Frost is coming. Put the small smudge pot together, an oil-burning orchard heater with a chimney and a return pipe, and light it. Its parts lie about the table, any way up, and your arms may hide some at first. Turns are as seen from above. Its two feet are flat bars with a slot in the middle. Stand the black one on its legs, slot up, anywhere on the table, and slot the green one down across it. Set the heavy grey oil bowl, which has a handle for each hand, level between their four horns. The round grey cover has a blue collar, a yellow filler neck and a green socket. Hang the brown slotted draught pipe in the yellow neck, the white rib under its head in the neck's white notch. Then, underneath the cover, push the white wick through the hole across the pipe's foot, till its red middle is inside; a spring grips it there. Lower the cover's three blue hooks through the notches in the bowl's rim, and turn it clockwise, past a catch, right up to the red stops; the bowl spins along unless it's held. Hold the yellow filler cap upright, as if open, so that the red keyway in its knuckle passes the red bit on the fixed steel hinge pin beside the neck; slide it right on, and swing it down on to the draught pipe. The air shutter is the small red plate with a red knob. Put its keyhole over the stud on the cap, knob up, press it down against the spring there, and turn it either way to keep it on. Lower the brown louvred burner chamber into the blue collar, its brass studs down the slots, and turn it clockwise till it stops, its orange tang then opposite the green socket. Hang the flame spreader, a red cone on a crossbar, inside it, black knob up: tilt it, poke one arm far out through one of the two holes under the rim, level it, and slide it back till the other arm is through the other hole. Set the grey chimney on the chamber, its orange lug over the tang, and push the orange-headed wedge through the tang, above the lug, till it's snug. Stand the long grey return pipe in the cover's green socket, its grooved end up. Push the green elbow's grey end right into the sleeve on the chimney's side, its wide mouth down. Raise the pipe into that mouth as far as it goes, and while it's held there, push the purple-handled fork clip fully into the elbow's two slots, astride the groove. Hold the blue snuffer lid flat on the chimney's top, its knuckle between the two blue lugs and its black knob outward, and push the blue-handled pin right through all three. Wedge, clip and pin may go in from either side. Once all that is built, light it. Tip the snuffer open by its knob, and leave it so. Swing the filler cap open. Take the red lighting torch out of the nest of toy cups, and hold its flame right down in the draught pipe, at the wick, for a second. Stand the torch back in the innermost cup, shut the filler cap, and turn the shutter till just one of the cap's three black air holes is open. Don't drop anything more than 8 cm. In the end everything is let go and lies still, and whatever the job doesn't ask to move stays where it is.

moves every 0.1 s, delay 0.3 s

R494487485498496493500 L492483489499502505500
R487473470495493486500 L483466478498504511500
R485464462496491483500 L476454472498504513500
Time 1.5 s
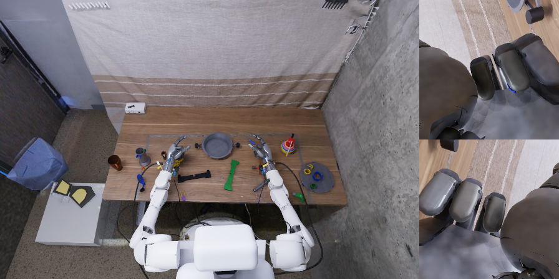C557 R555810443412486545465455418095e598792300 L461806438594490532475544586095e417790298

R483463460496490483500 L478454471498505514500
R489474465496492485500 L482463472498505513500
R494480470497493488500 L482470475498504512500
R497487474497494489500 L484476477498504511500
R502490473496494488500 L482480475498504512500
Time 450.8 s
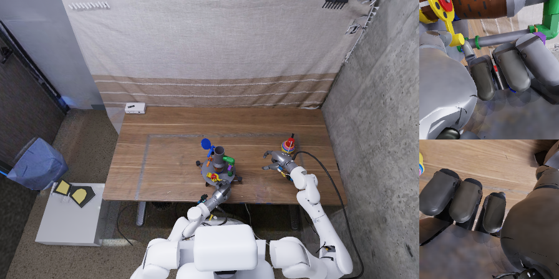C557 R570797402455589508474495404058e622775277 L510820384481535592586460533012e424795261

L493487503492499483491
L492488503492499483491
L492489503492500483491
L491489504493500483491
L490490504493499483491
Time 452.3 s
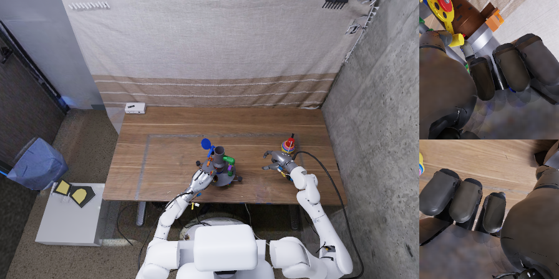C557 R570797402455589508474495404058e622775277 L498804389532564570524423559012e428796259

L487500506492500484491
L487501506492500484491
L487501506492500483491
L488502507492500483491
L488503506492500483491
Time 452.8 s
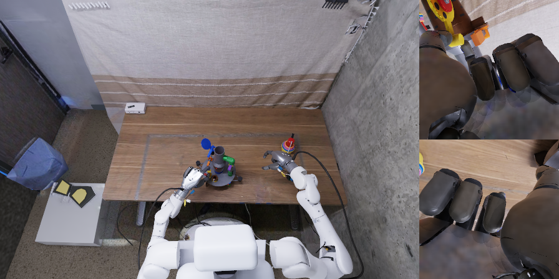C557 R570797402455589508474495404058e622775277 L491803391552560561501428570012e430797261

L488504506493500483491e499501508
L488505506493500483491e499501509
L494504504495500490491
L495503504496500492491
L495503504495500490492
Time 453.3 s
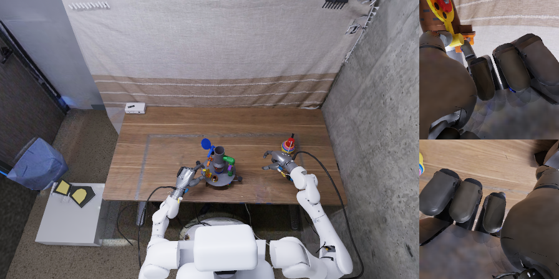C557 R570797402455589508474495404058e622775277 L485804394569548554480442579012e431798265

L494504504495500489492
L497502502498500494492
L498502502498500494492
L496503503496500492492
L496504503495500490492
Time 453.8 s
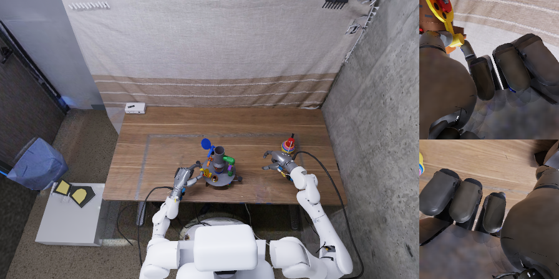C557 R570797402455589508474495404058e622775277 L481806396577539550470452583011e432799267

L496503503496500492492
L499501502499500496520
L500500501500500499520
L501499501500500499512
hold
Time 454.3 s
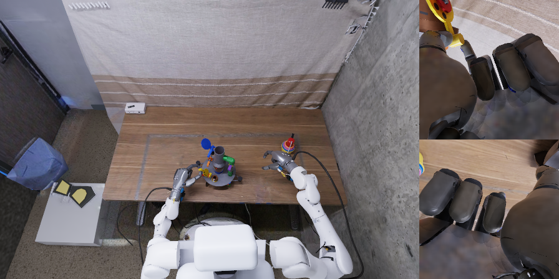C557 R570797402455589508474495404058e622775277 L479808397582532548465461585012e433799268

hold
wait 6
R506504508498499492500 L488496494499500501506
R513508516497498484500 L475491487499500501506
R515508521497498481500 L465491490494499507517
R513510520496498481500 L464494494489499512515
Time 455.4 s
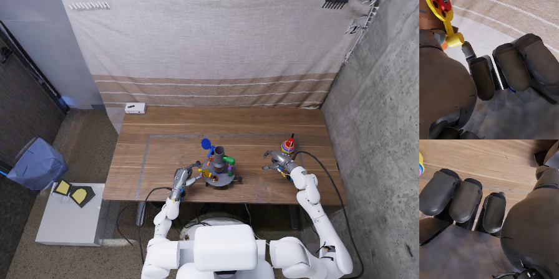C557 R570798402457590507474495404058e623773279 L479807397582531548464462585027e432799268

R512511519496497481500 L466491498487499513517
R512511519496497481500 L469491500486499514512
R513512519496498480500 L470491501487500514508
R512512520496498481500 L470490502487500514500
R511512519496497482500 L469491503486499515500
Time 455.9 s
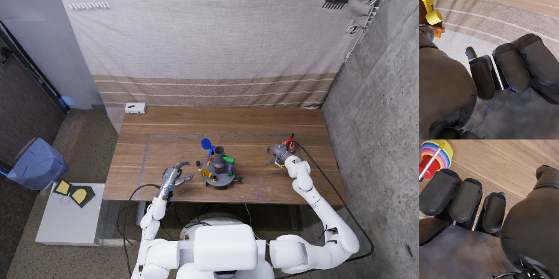C557 R578802412489599501476499403058e628763295 L464804394576550542468473591052e423793259

R511512519496497481500 L470489503487499515500
R511512519496497481500 L470488503487500514500
R510512519495497482500 L470488504487500514500e468479516
R512512519495498482500 L469487506488499514500e468477521
R513512519496498481500 L470488506488499514500
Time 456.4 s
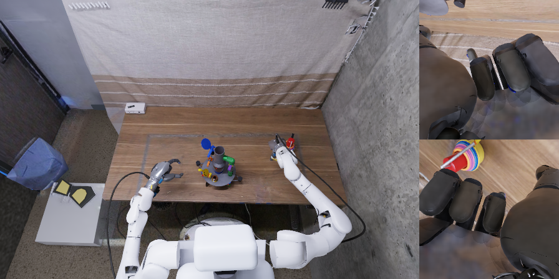C557 R586807422525597497480502402058e624761311 L449801395561575524473492596057e410786258

R513513519496497481500e486495527 L482490505493500509500
R513513518495497481500e485494527 L494492504499500504500
R515511519496498480500 L500497501
R514512519496498481500
R514513518495498481500
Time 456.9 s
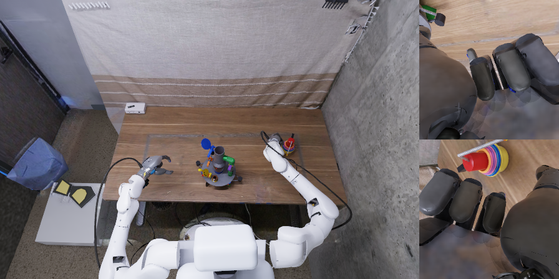C557 R592813432557582494485503401058e616762325 L438797396546589508472505596057e398777266

R516513518495498481500
R516513518496498481500
R517512518496499480500
R510508509497500488500
R509507508497499490500
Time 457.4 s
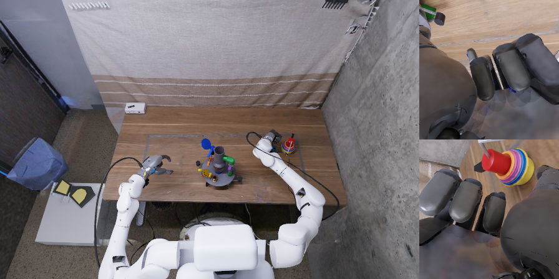C557 R599818443582557493490502401058e605763336 L438797397545589508472505596057e398777266

R511506512498499488500
R509508511498499489500
R507505505498500493500
R508503504498500494500
R506502507499499494500
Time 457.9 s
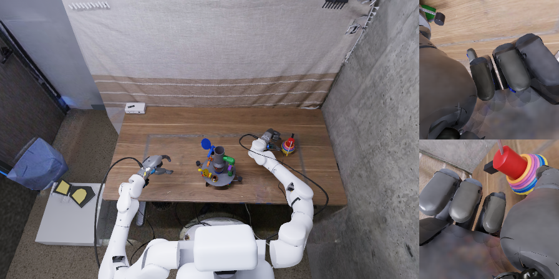C557 R604822449593536493493500400058e594763343 L438797397545589508472505596057e398777266

R505503506499499494500
R506502505499500494500
R506502505499500494500
R506502506499500494500
R505502505499500495500
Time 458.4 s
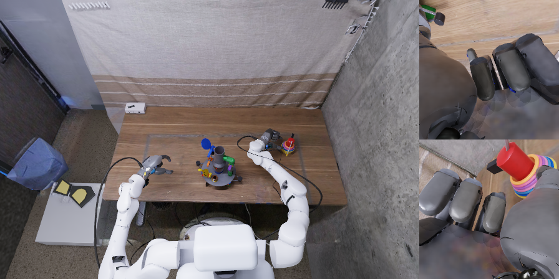C557 R607824452596526494494499400058e588763345 L438797397545589508472505596057e398777266

R504500502
R503499500
R501498501
R502498501
R501498500
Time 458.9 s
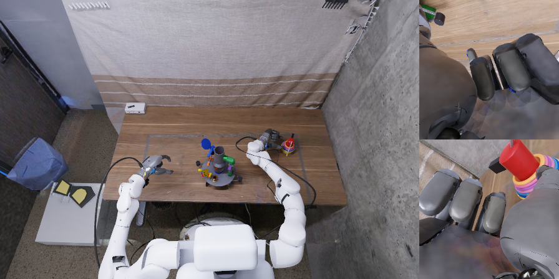C557 R608826454598519494494498400058e582763347 L438797397545589508472505596057e398777266

hold
hold
hold
hold
hold
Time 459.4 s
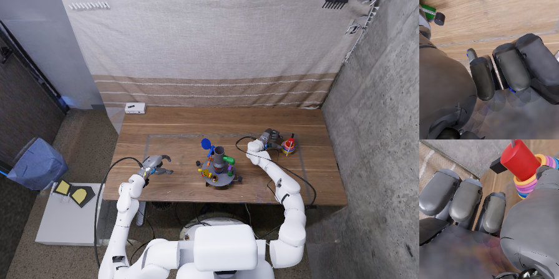C557 R608825454598518494494498400058e582763348 L438797397545589508472505596057e398777266

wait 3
R510502499
R519503498
R519504497500500499500
R513503498501499500496
R509503499
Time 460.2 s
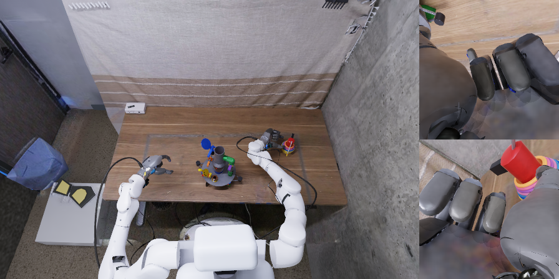C557 R611825454598518494494498400058e583763347 L438797397545589508472505596057e398777266

R511503499
R507503500
R506502499
R507502498
R507502499
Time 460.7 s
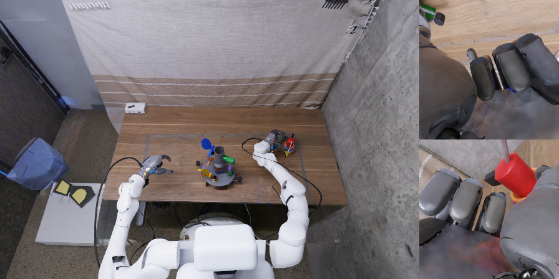C557 R617826454598518495495499400057e588763345 L438797397545589508472505596057e398777266

R507502500
R505501500
R504501499500501500460
R501501499500500500460
R499501500500500500466
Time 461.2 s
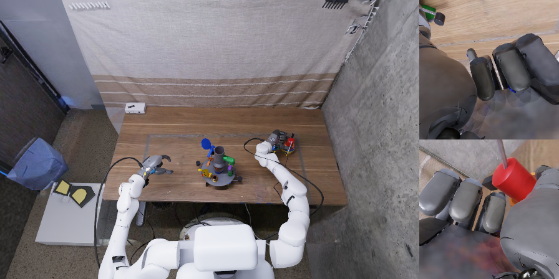C557 R621827454598518495495499400057e589763345 L438797397545589508472505596057e398777266

R499501500500500500466
R499501500500500500466
hold
hold
hold
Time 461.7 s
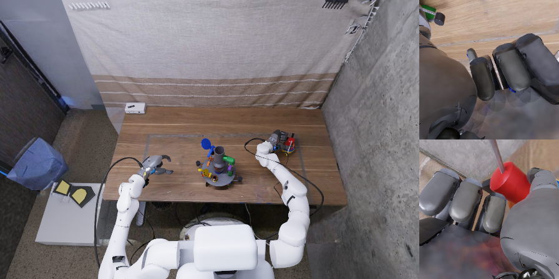C557 R622827453598517495495499400038e591763344 L438797397545589508472505596057e398777266

hold
R499499500500492500490
R499498500500485500490
R501499498499481500490
R498500499499480500490
R497500499500480500490
R498500499500481500490
R500500498500481500490
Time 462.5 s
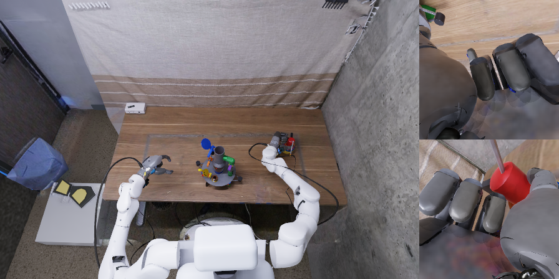C557 R622827453597518515515499401038e604762337 L438797397545589508472505596057e398777266

R500500498500481500490
R501500498500481500490
R502499498500481500490
R503499498500482500490
R504500498500482499490
